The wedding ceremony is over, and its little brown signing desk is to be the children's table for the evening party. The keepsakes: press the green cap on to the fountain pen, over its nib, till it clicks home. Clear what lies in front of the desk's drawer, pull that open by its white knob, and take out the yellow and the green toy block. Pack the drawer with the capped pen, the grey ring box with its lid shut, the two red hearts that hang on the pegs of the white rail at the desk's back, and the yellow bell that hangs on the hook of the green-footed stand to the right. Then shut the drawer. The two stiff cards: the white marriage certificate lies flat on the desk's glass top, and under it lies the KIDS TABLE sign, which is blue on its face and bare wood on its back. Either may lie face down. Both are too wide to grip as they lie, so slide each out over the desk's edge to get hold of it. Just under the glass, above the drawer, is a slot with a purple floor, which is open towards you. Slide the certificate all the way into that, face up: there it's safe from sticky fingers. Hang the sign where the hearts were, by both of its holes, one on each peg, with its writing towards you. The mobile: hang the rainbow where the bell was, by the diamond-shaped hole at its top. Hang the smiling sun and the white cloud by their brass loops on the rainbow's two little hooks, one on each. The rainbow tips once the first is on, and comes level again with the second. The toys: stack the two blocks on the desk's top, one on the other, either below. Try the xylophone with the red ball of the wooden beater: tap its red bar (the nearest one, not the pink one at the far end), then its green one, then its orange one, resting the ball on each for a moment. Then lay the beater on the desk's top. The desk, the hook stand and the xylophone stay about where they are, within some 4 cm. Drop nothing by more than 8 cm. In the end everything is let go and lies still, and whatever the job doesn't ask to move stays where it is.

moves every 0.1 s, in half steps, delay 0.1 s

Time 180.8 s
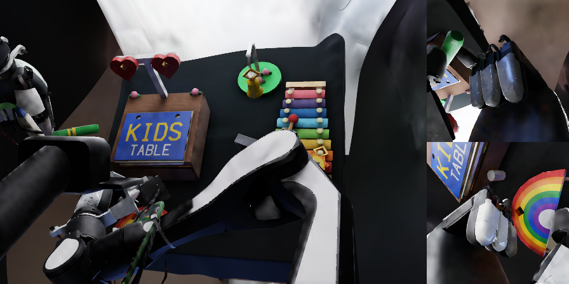C553 R434666335528595510543496410065 L394638368566566464458572555013

R655486531512508498490
R658494514508508497490
R656498500506508497490
R654500501506510497490
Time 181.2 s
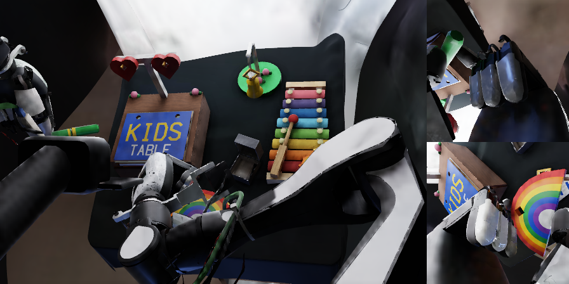C553 R459664339528595514540502408065 L394638368566566464458572555013

R655504505505510495490
R637512506503510491490
R620520504500510490490
R587518500501506492490
